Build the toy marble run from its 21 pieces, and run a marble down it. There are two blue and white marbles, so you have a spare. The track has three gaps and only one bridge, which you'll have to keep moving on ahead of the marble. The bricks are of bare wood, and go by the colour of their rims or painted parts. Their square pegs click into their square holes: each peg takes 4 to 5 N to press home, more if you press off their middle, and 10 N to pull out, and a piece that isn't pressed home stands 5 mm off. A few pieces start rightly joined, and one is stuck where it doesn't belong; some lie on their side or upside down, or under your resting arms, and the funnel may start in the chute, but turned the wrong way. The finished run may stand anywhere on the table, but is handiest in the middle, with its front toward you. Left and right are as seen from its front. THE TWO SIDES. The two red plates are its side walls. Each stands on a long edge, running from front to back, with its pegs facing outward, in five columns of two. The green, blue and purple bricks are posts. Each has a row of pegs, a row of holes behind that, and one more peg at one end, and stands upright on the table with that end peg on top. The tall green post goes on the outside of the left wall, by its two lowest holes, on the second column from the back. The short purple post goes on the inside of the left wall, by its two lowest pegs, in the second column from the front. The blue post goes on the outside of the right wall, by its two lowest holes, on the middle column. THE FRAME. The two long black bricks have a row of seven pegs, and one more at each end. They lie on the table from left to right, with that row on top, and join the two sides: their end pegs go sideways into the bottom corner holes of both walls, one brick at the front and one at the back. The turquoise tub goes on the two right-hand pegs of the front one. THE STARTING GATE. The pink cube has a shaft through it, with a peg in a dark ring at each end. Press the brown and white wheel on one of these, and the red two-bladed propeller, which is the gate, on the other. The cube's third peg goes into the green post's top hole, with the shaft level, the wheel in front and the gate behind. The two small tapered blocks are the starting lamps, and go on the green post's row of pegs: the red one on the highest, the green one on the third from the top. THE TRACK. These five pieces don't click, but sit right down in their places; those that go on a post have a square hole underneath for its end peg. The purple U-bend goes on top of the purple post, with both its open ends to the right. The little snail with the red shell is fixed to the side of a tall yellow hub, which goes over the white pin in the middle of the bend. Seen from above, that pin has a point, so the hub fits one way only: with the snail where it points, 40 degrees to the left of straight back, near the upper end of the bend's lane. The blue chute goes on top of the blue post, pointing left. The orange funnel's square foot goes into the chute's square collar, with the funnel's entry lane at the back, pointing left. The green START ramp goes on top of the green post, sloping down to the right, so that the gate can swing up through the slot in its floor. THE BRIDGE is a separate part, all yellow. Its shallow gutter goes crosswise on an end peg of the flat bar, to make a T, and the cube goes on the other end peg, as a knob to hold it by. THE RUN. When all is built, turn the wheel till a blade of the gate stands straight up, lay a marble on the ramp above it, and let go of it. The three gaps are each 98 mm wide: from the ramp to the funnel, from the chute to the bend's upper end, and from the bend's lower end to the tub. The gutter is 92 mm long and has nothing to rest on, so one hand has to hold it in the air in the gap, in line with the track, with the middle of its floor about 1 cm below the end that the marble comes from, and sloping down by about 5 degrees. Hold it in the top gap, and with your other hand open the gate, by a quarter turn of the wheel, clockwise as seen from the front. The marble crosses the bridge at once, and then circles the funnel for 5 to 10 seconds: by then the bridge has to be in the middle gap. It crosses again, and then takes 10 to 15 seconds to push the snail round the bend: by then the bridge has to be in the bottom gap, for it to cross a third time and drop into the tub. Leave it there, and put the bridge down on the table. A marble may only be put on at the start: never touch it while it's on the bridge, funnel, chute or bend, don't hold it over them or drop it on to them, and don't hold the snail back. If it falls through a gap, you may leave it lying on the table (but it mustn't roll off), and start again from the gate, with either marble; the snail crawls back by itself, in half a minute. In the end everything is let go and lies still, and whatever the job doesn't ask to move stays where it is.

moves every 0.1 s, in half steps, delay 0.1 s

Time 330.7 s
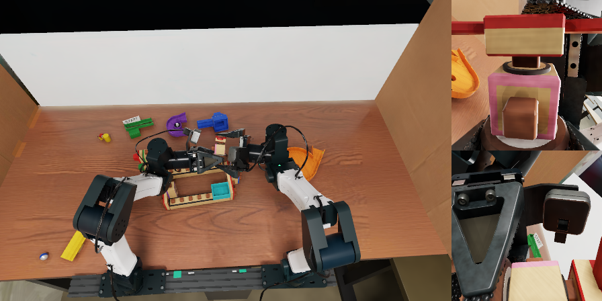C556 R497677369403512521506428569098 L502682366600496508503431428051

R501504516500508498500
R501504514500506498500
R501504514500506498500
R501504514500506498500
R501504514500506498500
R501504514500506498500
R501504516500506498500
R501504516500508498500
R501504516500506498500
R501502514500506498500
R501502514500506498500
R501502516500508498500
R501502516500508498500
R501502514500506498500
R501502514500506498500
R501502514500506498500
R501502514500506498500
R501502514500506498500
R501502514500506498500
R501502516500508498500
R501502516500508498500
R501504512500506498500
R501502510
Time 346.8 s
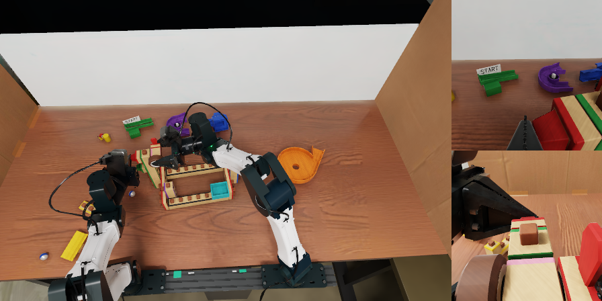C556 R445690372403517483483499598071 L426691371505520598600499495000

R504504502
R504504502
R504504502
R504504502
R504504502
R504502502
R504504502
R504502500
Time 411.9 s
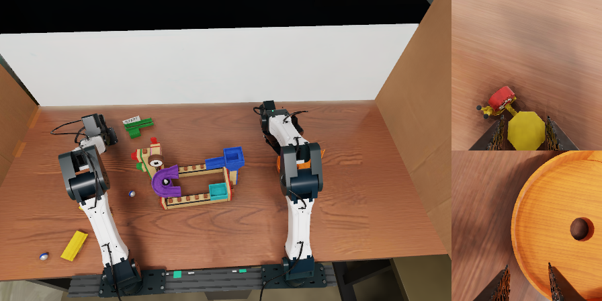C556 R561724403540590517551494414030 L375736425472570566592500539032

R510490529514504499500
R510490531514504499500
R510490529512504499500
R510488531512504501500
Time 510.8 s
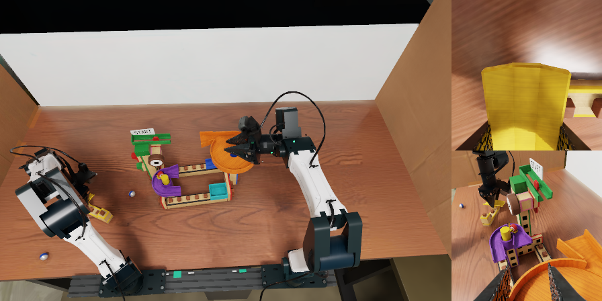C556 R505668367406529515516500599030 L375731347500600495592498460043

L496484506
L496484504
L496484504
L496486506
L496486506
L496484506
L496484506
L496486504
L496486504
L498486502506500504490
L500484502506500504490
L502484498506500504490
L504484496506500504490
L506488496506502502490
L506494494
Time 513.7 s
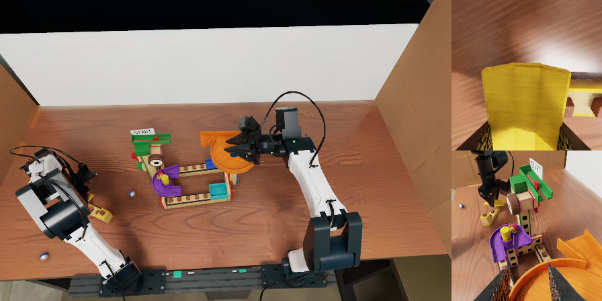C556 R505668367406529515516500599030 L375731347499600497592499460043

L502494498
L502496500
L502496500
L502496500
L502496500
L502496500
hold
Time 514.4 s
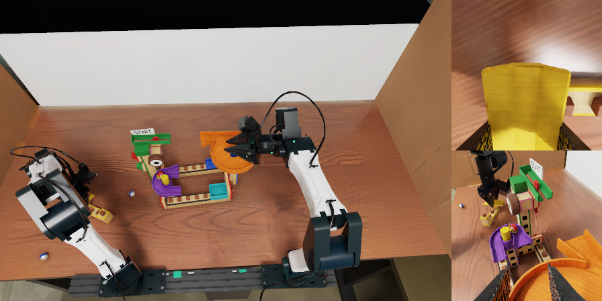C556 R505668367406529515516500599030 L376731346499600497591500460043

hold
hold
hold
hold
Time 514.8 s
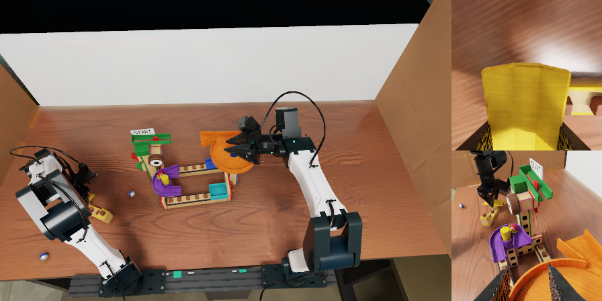C556 R505668367406529515516500599030 L376731346499600498591500459043

hold
hold
L500504498
L500506498498498500490
L502510496496498498490
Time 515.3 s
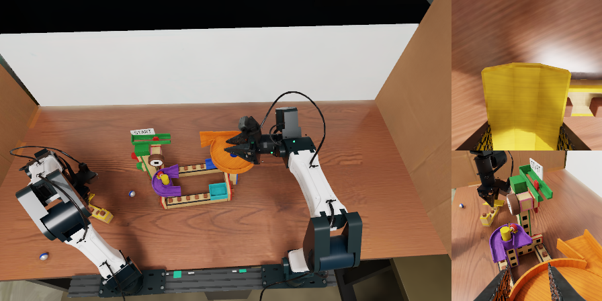C556 R505668367406529515516500599030 L376731347499600498591500459043

L502514496494500498490
L502516494494498496490
L502520494494498496490
L502520494494498496490
L504520494492500496490
L504520494492500496490
L502520494494498496490
L502520494494498496490
L502520494492498496490
L504520494492498496490
L502520494494498496490
L502520494494498496490
L502520494492498496490
L504520494492498496490
L502520494494498496490
L502520494494498496490
L502508496496500498490
L502498500500500500490
L500492498
L498486496498496500490
L498482498
L496480500
L492482506
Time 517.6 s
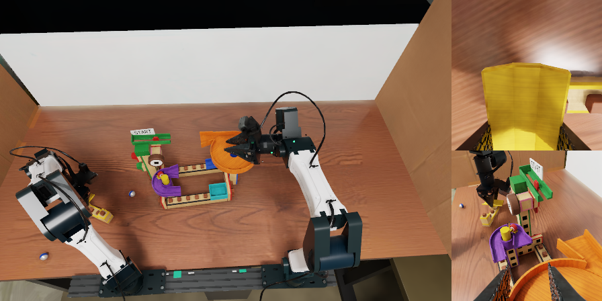C556 R505668367406529515516500599030 L377730346500600497591499459043

L489484509
L491490510
L492494508
L492496508
L492500506
L492502506
L494506504
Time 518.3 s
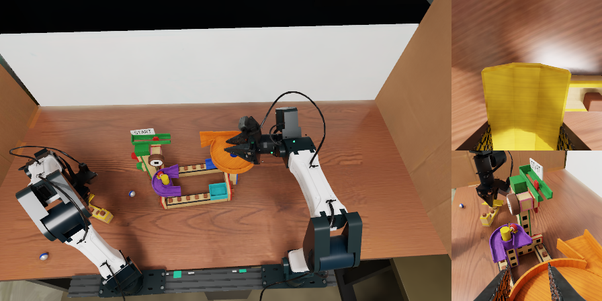C556 R505668367406529515516500599030 L377730346500600498591499459043

L496504504
L498504500
L498504498
L498504498
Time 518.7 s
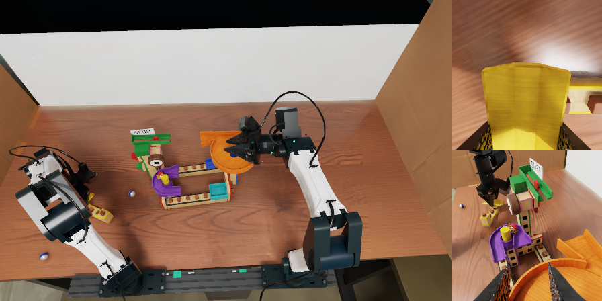C556 R505668367406529515516500599030 L376730346499600498591500459043

L498504500
L498504500
L498504500
L498504500
L498504500
L498504500
L498504498
L498504498
L498504500
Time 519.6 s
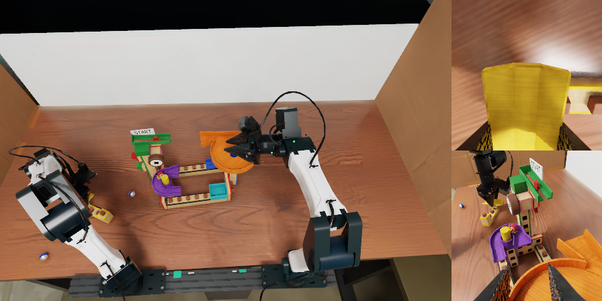C556 R505668367406529515516500599030 L376730346499600498592500460043

L496506500
L496506498
L496506498
L496506500
L498506500
L498506500
L498506500
L498506500
L496506500
L496506500
L498506500
L498506500
L498506500
L498506500
L496506500
L494506502500500500490
L490504503502498502490
L490502501
L494502500
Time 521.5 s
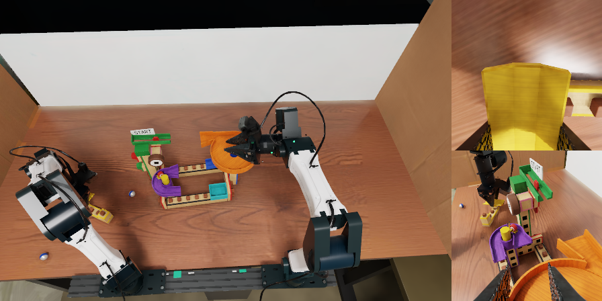C556 R505668367406529515516500599030 L376730347498600499592501460043

L498502496
L502502494498500498490
L502502494
L502502494
L502502494
L502502494
L502502494
L502502494
L500502496
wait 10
L500498496
L501498490498498498490
L500498492
hold
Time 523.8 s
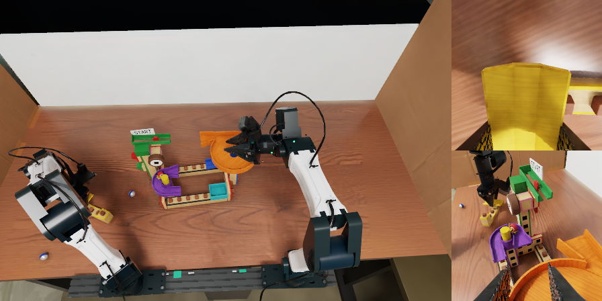C556 R505668367406529515516500599030 L376730346499600498592500462043

L500498504
L500498506502502502490
L500498506
L500498506
L502498504
L502498504
L502498504
L502498504
L502498504
L502498504
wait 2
L502504500500500500490
L504510498498500498490
L504510500500500496490
L506510502
L506510504
L508512506502500494490
L508512506504500494490
L510512509504500492490
L510514509504500492490
L510514509502500492490
L510518507500500492490
L510522503498500492490
L510522503498500492490
L510522503498500492490
L510522503498500492490
L508522502498500492490
L508522502498500492490
L508522502498500494490
L510522503498500494490
L508522502498500494490
L508522500498500494490
L508522500498500494490
L508522500498500494490
L508522500498500494490
L508522500498500494490
L508514504502500494490
L508508508504500494490
L508508508504500494490
L509508511506500494490
L509508513506500494490
L511508515508500492490
L511508515508500492490
L511510517508500492490
L513510517509500490490
L513510517511500491490
L509512513506500492490
L508512506502500494490
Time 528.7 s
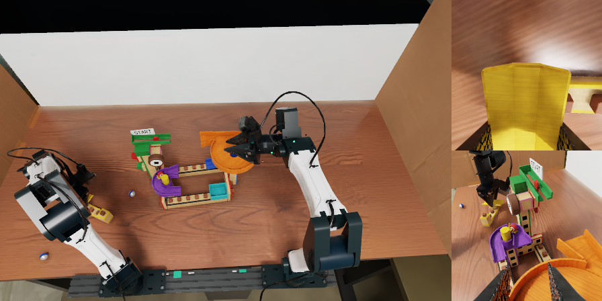C556 R505668367406529515516500599030 L376730346500600498593499462043

L508512506
L508512506
L508512506
L508512506
L508512506
L508512506
L508512506
L508512506
L508512506
L508512506
L508512506
L508512506
L508512506
L504504502502500498490
L500496498500500500490
L502490500500502502490
L502484502500504504490
L502482502
L500480504
L500480506
L500482506
L500484506
L500488506
L500490508
L502494508
L502496506
L504498506
L504498504
L504498504
L502498504
L502498504
L504498504
L504498504
L504498504
L504498504
L502498504
L502498504
L504498504
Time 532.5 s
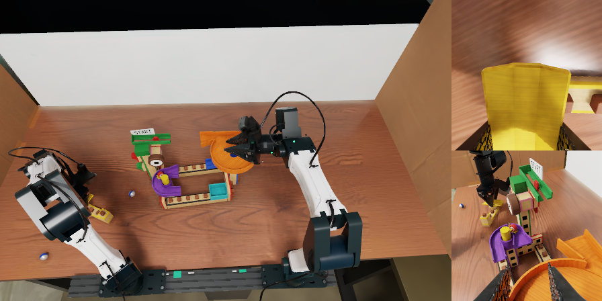C556 R505668367406529515516500599030 L376730346499600497592500461043

L502498504
hold
hold
hold
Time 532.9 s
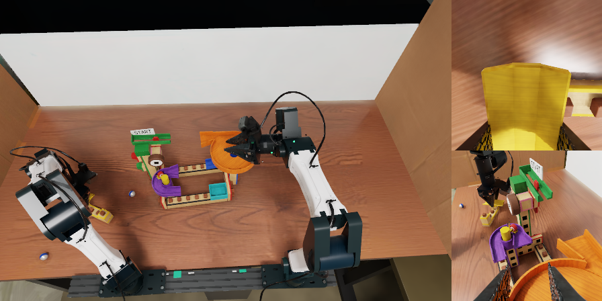C556 R505668367406529515516500599030 L376731346499600498592500460043

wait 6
L500492498
L498488498
L498488496
L498486498
L498488498
L498488496
L498492498
L500496498500500502490
L500496496
L500496494
L500496494
L500496494
L500496494
L500496496
L496492500
L496492500
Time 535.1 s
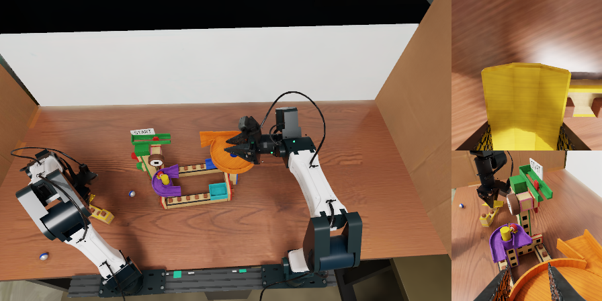C556 R505668367406529515516500599030 L377731346500600497592499460043

L496492502
L496492502
L496492502
L496492502
L496492502
L496492502
L496494502
L496496500
L496498502
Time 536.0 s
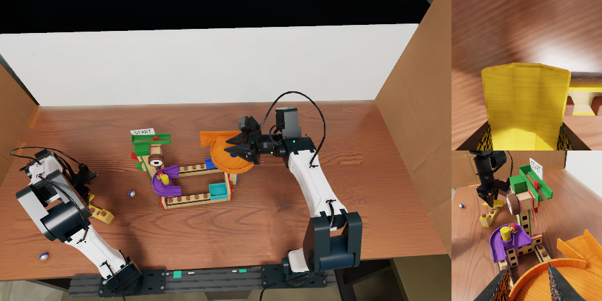C556 R505668367406529515516500599030 L376731346499600498592500460043

hold
L498502500498500500490
L500506498
L500510500498500498490
L500512498
L502514498
L500518498496500496490
L500518496496500496490
L500518498
L502518498496500496490
L502518498
L500518498496500496490
L500518496
L500518498
L502518498
L502518498
L502518498496500496490
L500518498
L500518498
L502516498
L502514498
L500514498
L500514498
L500514498
L502514498
L502514498
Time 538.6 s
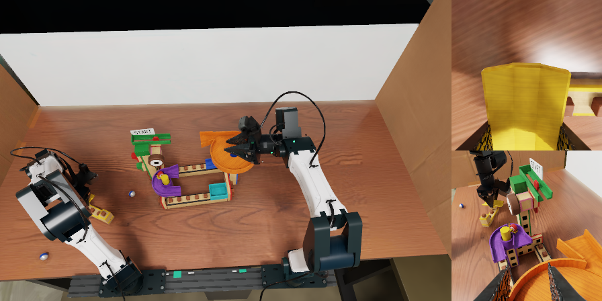C556 R505668367406529515516500599030 L377731346499600497592499460043

L502512500
L502510500
L500510500
L500510500
L500510500
L500510500
L500510500
L500506500
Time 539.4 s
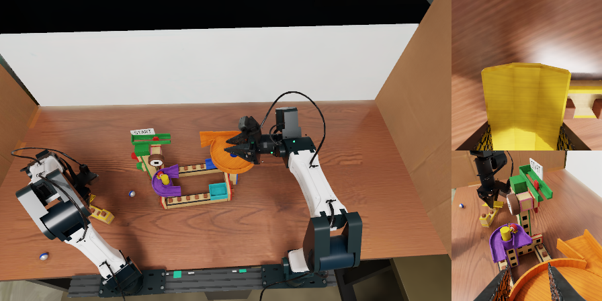C556 R505668367406529515516500599030 L377732346500600496592498460043

L500506502
L500506502
L500506502
L500506502
L500506500
L500506500
L500506500
L502504502
L502506502
L504516498
L506528492502498498490
L509534490500498496490
L517536487496498492490
L519538483495498490490
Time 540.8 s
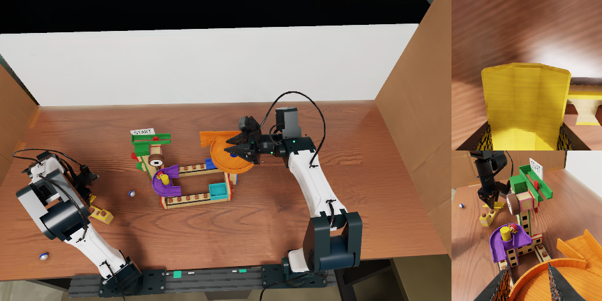C556 R505668367406529515516500599030 L376733346499600497592500460043

L523544481493498488490
L525548479493498488490
L525550479491498485490
L525550477491498485490
L525550479491498485490
L519536485495498490490
L513524489498498494490
L510516493498498496490
L506510496500498498490
L504508496
L504506498
L504506498
L504506498
L504506498
L504506498
L504506498
L504506498
L504506498
L504506498
L504506498
L504506498
L504506498
L504506498
L504506498
L500498500502500500490
L498492502504500502490
L498490502
L498486504
L496484504506500504490
L496482504506500504490
L496484504506500504490
L496484504506500504490
L496482504506500504490
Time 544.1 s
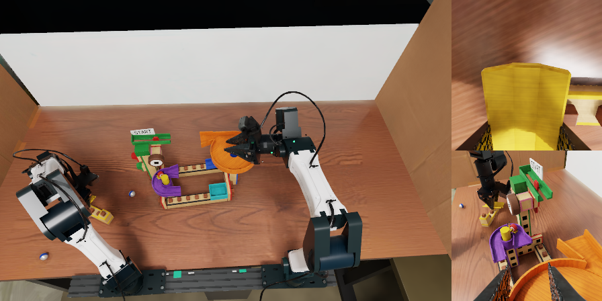C556 R505668367406529515516500599030 L376733346499600498592500460043

L496482504
L496482504
L496482504
L496482504
L496484504
L496484504
L496488502
L498490500
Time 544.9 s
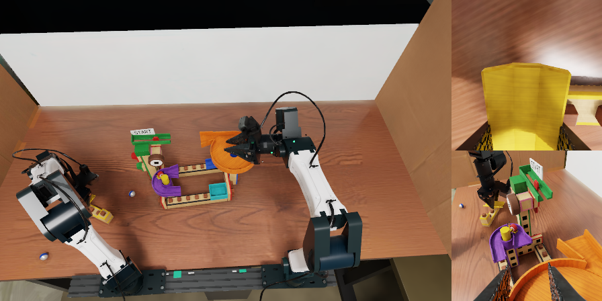C556 R505668367406529515516500599030 L376732346498600500592502460043

L498490500
L498490500
L498490500
L498490500
L498490500
L498492500
L498496500
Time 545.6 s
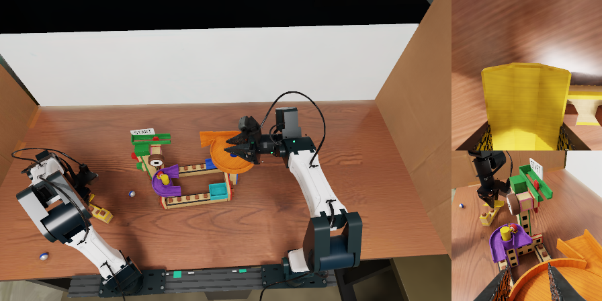C556 R505668367406529515516500599030 L376732346497600501592503460043

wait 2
L500488498498500498490
L502480498
L506468498498500496490
L506458504
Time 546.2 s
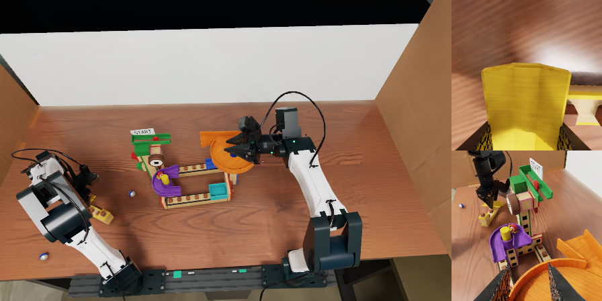C556 R505668367406529515516500599030 L377731345499600498592500460043

L518448503504502500490
L532444500504504500490
L552448493504508500490
L569460490504512500490
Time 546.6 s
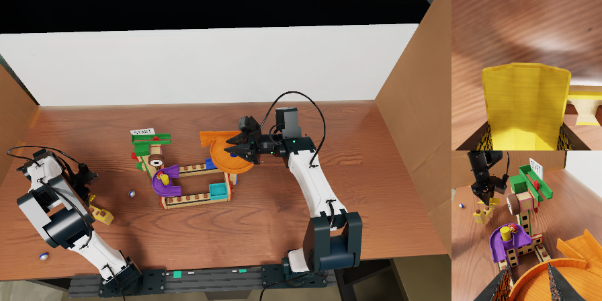C556 R505668367406529515516500599030 L381724343500600499592500460043

L575474484500512498490
L579486479496512496490
L581490477496512498490
L588490473496514498490
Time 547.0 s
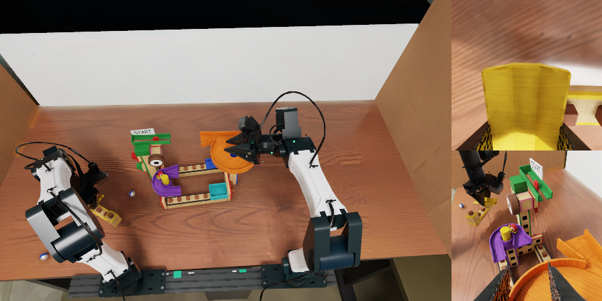C556 R505668367406529515516500599030 L392718340499600501588501453043

L588490473498516498490
L586492473496516498490
L586496473496518498490
L586498473496520498490
